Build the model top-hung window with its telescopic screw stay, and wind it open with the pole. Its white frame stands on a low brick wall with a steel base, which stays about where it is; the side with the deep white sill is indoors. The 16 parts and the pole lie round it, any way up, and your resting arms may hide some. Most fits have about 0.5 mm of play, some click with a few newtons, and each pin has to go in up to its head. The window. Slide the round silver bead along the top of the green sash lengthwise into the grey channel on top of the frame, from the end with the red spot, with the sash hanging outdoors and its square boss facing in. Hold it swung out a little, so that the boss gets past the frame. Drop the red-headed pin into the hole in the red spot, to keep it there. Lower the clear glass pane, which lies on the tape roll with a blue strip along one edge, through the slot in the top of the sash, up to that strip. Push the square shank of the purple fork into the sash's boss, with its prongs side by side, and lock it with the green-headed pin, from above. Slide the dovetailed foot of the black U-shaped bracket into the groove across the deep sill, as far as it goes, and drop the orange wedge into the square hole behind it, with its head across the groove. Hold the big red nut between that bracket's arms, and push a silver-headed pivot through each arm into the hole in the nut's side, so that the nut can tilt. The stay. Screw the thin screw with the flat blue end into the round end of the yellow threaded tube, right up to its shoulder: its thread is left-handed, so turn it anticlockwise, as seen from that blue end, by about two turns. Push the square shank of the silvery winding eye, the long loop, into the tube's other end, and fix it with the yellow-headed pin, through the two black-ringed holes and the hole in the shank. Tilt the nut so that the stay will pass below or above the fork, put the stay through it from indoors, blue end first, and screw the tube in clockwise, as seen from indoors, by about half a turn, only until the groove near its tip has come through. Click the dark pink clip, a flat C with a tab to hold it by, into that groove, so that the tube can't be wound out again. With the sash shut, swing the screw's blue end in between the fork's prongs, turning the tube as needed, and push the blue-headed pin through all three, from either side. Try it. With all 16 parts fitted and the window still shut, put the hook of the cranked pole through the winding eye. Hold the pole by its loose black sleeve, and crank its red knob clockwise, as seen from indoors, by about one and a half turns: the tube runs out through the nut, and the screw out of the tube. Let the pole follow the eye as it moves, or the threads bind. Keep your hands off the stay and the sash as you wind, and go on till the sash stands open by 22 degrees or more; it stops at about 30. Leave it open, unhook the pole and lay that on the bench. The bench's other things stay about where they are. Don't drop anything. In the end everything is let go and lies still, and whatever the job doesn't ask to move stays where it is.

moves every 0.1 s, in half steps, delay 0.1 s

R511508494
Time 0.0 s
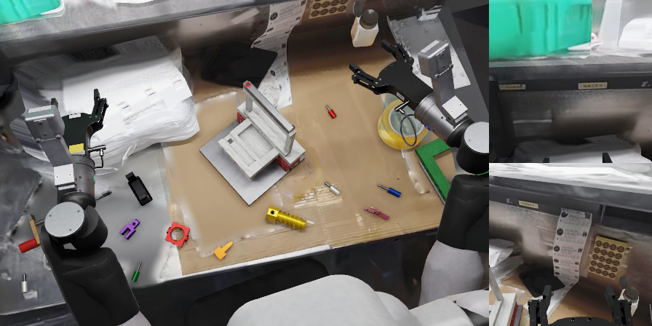C572 R555709370442526577580499560070e589736252 L421710347480528594598500521071e458735221

R522514487498500499500
R547532471495502496486
R566540461495504496486
R588550450492506493491
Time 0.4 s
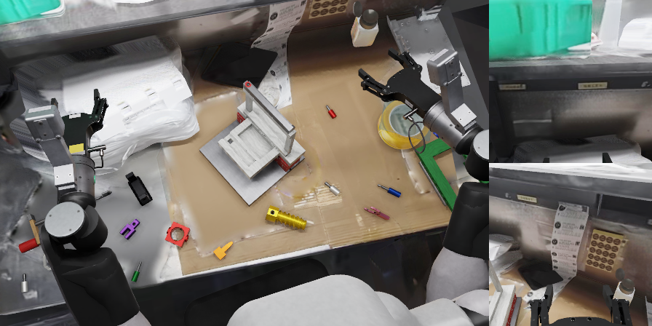C572 R560712368443527577580499560066e591736249 L421710347480528594598500521071e458735221

R597556443490506492500
R601556438488506491500
R602558436488508493500
R603556437488508491500
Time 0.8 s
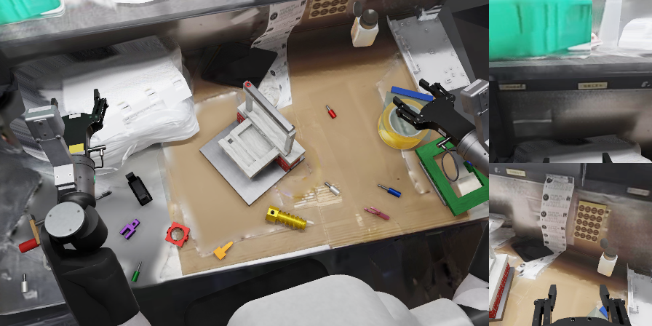C572 R577721357447534577582499557057e596733236 L421710347480528594598500521071e458735221

R603558437486508491500e539462427
R605556438486508491500e544456429
R606560436485508488500
R603560437486508491500
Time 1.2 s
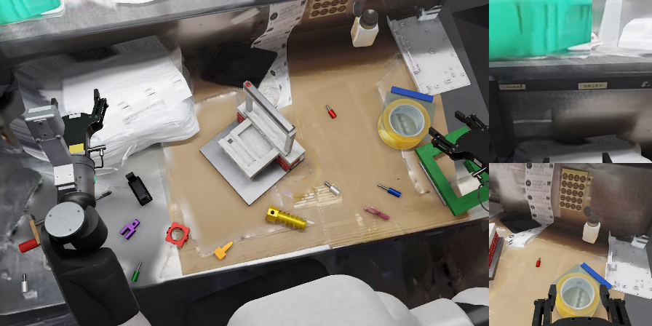C572 R600732344453544577585498553057e602726221 L421710347480528594598500521071e458735221

R601560438486508491500
R600564440486508491500e536450452
R599566442486508491500e541446454
R597576443483508489500
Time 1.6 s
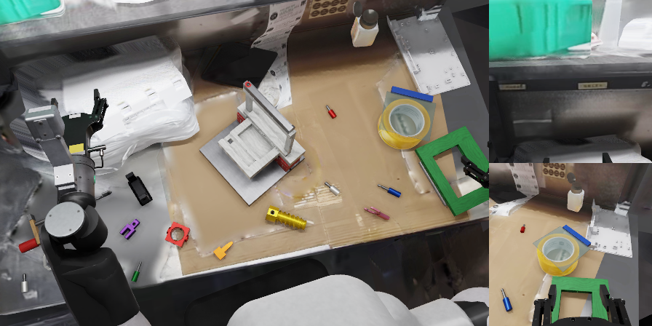C572 R619744332460552575587496549057e607720213 L421710347480528594598500521071e458735221

R591576451485510490500
R568572468486508491500
R548568480490506492500e522480498
R524552494493504495500e522484500
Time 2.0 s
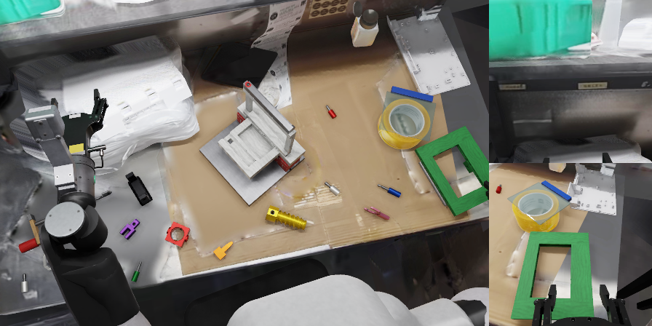C572 R635758325469561572590494544057e611715210 L421710347480528594598500521071e458735221

R510542495493502497500
R502520501
R502508501
hold
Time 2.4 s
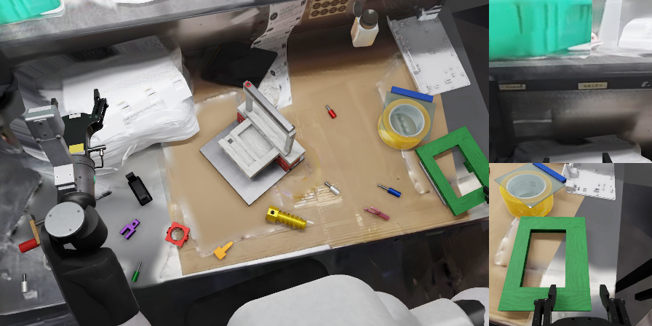C572 R637764324471565571590494543057e613713210 L421710347480528594598500521071e458735221

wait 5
R499502504
R497506507
R492512514
R490518520
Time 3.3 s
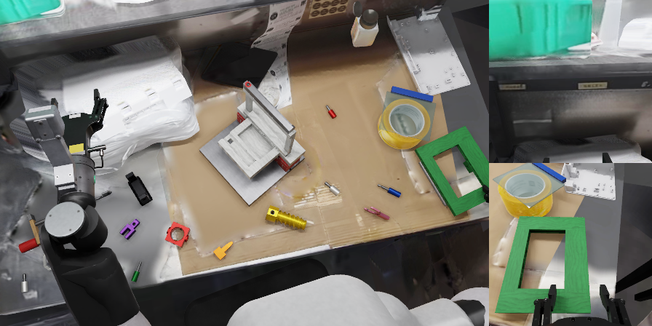C572 R637766325471565571590493543057e613714211 L421710347480528594598500521071e458735221

R489520524
R491518522
R494514517
R493510512
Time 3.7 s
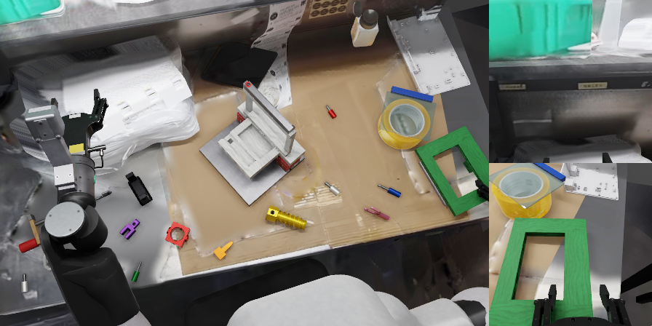C572 R636769329471565571590494543057e614716214 L421710347480528594598500521071e458735221

R494510510
R496510511
R497506507
R497504507
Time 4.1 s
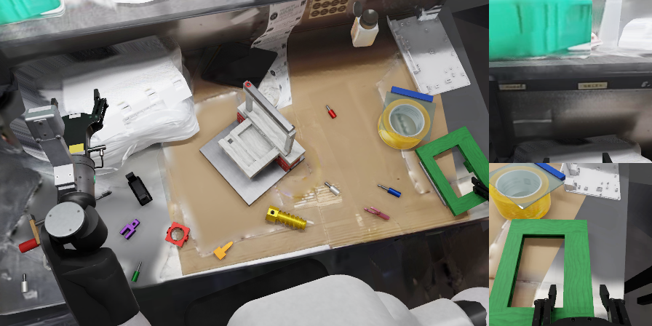C572 R635771331471565571590494543057e614717216 L421710347480528594598500521071e458735221

R496506509
R497506507
R496504505
R499504504
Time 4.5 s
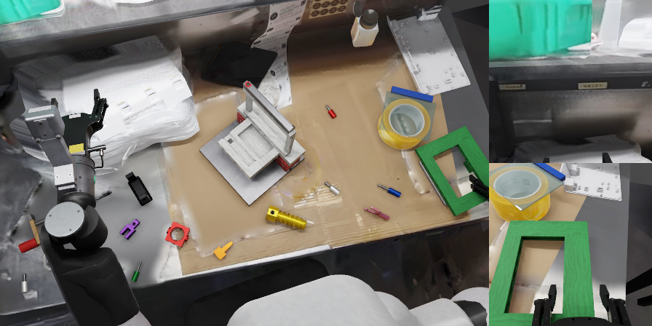C572 R634772333471564571590494543057e614717217 L421710347480528594598500521071e458735221

R499502502499498502460
R500500500499500502460
R500500500500500500460
R500500500500500500463
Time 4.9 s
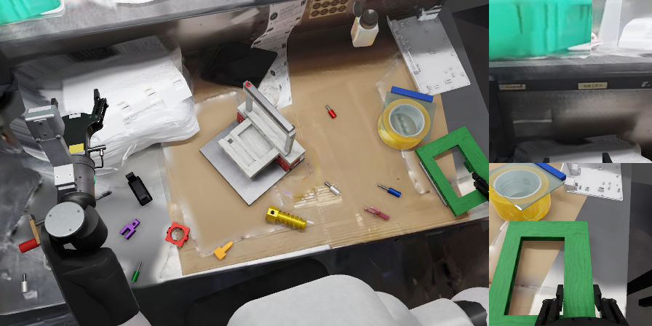C572 R634773333470565570590494543038e614717217 L421710347480528594598500521071e458735221

R500500500500500500463
R500500500500500500463
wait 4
R500496500 L514504497499504497500
R500492500 L530510494496508494500
R500482500 L560522489492518488500
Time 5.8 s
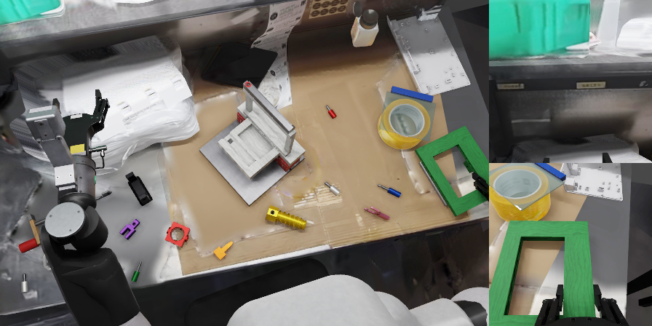C572 R634773333470565570590494543038e614717217 L421710347481528594598499520071e458735220

R501474498 L585528485487526482500
R501468496504496501490 L604534480481538476500
R502466494508492501490 L616536478478546472500e459490495
R504442500508494507490 L611534478477548472500e447486503
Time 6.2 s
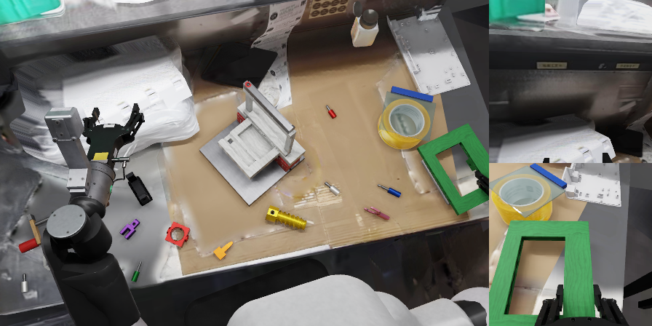C572 R634769333469564571589494544038e615717217 L438716344503538592599487502071e457735219

R504420501507494515490 L607538479475550469500
R485420533500502522490 L604536480474550467500
R465434557491510524490 L600540480473552470500e396450514
R447442576499508508490e517504534 L598544480472554472500
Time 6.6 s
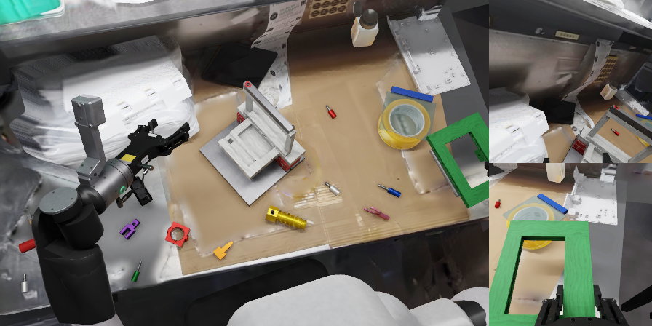C572 R632755336461559571590505544038e618715219 L466724338551546572584457467071e442729220

R446450580510504491490e508508531 L604544480472554468500
R418474557506498507490 L609542479472554468500
R395488539503494527490 L610542480472554468500e459442579
R380496533498494538490 L608540481475548471500e480446586
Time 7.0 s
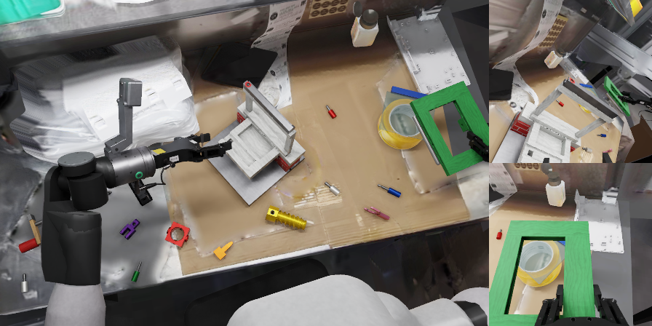C572 R619748349461555573590508542038e618718225 L490731333585539536553432450071e431720230

R372496537496494544490 L603546482477544476500
R367494541497490546490 L594536483482536480500
R368496542495490545490 L580532488486526486500
R369496540492490544490 L554520493491516490500
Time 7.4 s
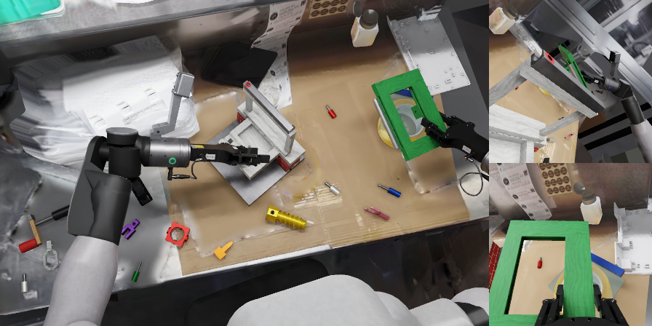C572 R595748356442543569582536546038e612725233 L509738329597526505525417449071e431713245

R368494542490488543490 L538514495493510495500e509480533
R368496542488486543490 L517506500e492476521
R370496542486484542490 L502508501
R370494542485484539490 L496504500
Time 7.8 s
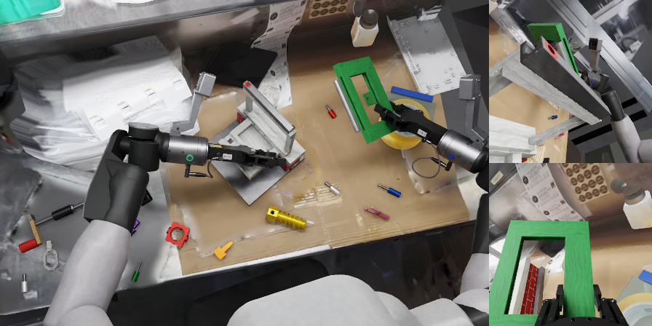C572 R569749363426530560563561547038e603732245 L516740328598522498518415451071e434710251

R368492542484482537490e442518578
R367492539482480531490
R367492539480480531490 Le489484506
R367490539477480526490 Le486480508
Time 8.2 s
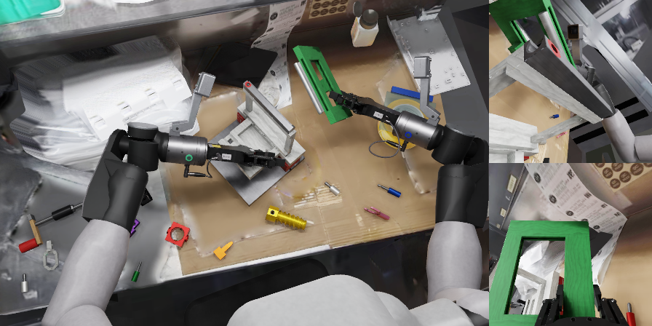C572 R544750371414519547541580544038e593734260 L516740328598522498518414451071e433710252

R367492539476478523490 L496504500
R369488535476478519490
R370488532475478514490
R386488525477480509490
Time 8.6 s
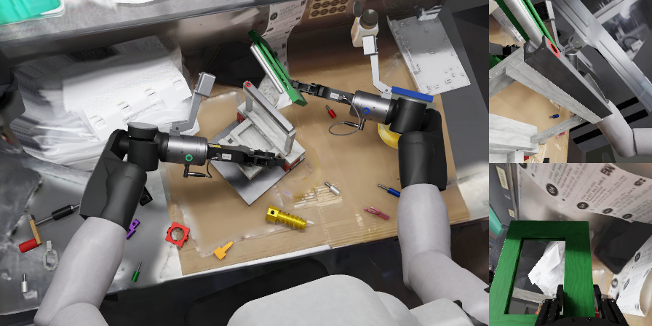C572 R518751377406514531525591532038e582732277 L516741328597522498519415451071e432708252

R403490519479482505490
R433490502482486502490 Le492486505
R452490490484488498490 Le491484507
R479494488490494498490e502496507 L498506499
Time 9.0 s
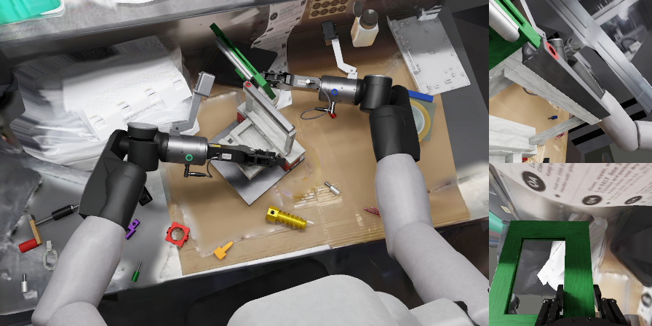C572 R502751379403517518520596521038e575726289 L516740328598522498518414451071e431707253

R493492491e513502499
R503500493
R502502494
hold
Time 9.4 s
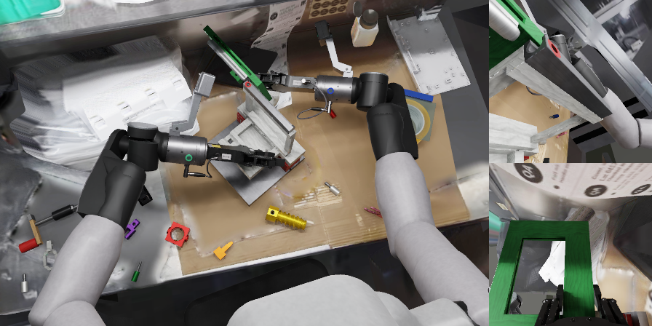C572 R500751377403518515521596518038e575726289 L516741328597522498518415451071e430706253

R500496500
R500494500
R500494500
R500494500
R498496499
R500496500
hold
hold
R498496499
R498496499
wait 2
R499496497
R500496496
R500496494498498499490
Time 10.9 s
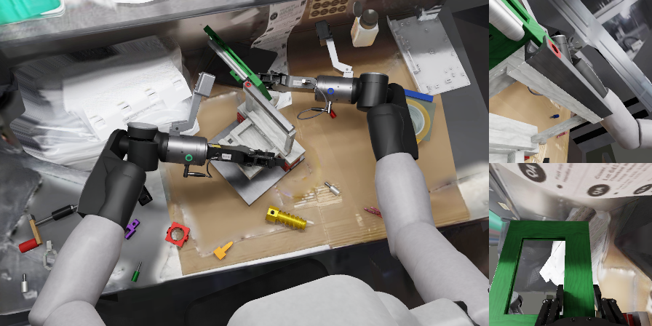C572 R500750377403518516520596519038e575726289 L516741328597523498519415451071e430706253

R501496492
R502494494
R501496496e518500498
Re516498502
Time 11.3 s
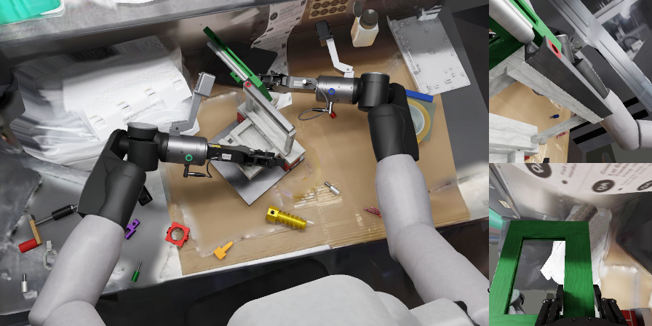C572 R500750376403518515521596518038e575726288 L516741328597523498519415451071e430706253

R503508497
R501504498
hold
hold
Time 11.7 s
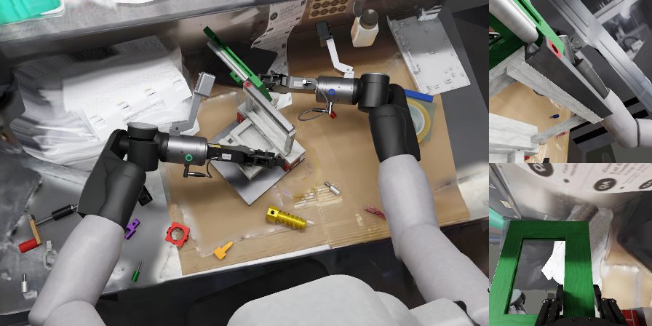C572 R500749376403518515520596518038e577726288 L516741328597523498519415451071e430706253

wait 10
R500500500499498502490
R501500498
R504500500
R505498498
R508498497
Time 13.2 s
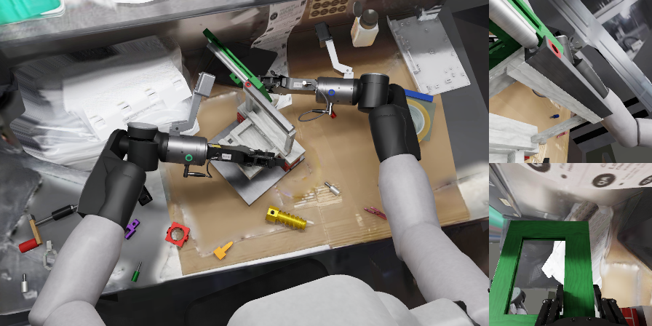C572 R500750375402517513520596518038e578726288 L516741328597523498519415451071e430706253

R508498497e525500497
R505498498e527498497
R505502498
hold
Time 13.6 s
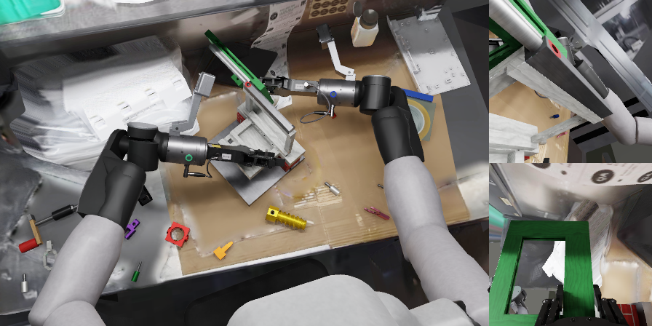C572 R501750374402517514519597518038e581726287 L516741328597523498519415451071e430706253

hold
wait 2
R503498499
R503498497
R507500494
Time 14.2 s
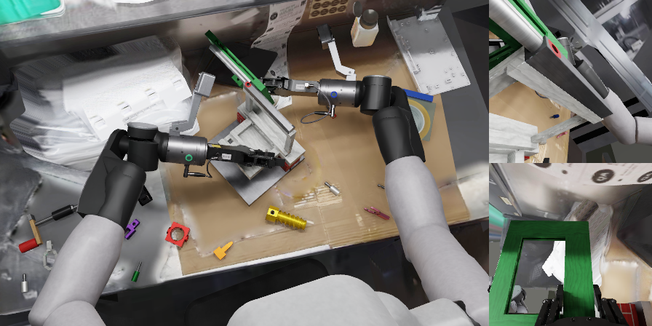C572 R501750374402517514520596518038e582726287 L516741328597523498519415451071e430706253

R510500491
R514500486e530504488
R517500483e538502485
R518500481
